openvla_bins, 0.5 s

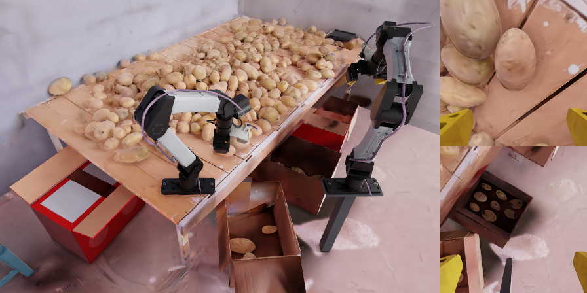R 548 -248 1145, 2 37 93, 100 -1 -1, 94. L 9 -22 1188, -3 47 88, -7 88 -47, 75. Camera 1325, 0 -75 -66

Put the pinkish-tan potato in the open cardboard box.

128 128 128 128 128 128 255 128 129 130 129 127 128 203
